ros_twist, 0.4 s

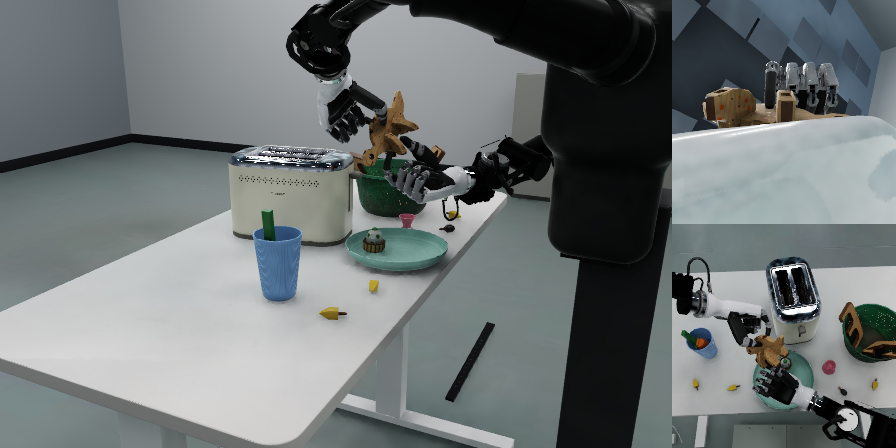R 343 65 186, 58 36 73, 31 73 -60, 28, tips -45 122 184, -47 172 203, -49 123 148, -68 130 137, -88 137 128. L 374 60 222, -64 -65 -41, 77 -54 -34, 10, tips 37 118 189, 39 166 199, 43 125 148, 65 130 141, 85 134 133. Camera -102 1095 403, 46 -83 -31, -88 -48 0

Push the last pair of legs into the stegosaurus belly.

right_twist: {linear: {x: 0.002, y: -0.001, z: 0.001}, angular: {x: 0.01, y: 0.00, z: 0.00}}
right_gripper: {position: 0.037}
right_thumb: {thumb_x: 0.000, thumb_y: 0.000, thumb_z: 0.000}
right_index: {index_x: 0.000, index_y: 0.002, index_z: 0.000}
right_middle: {middle_x: 0.000, middle_y: 0.000, middle_z: 0.000}
right_ring: {ring_x: 0.000, ring_y: 0.000, ring_z: 0.000}
right_little: {little_x: 0.000, little_y: 0.000, little_z: 0.000}
left_twist: {linear: {x: 0.002, y: 0.000, z: -0.001}, angular: {x: 0.00, y: 0.00, z: 0.00}}
left_gripper: {position: 0.000}
left_thumb: {thumb_x: 0.000, thumb_y: 0.000, thumb_z: 0.000}
left_index: {index_x: 0.000, index_y: 0.000, index_z: 0.000}
left_middle: {middle_x: 0.000, middle_y: 0.000, middle_z: 0.000}
left_ring: {ring_x: 0.000, ring_y: 0.000, ring_z: 0.000}
left_little: {little_x: 0.000, little_y: 0.000, little_z: 0.000}
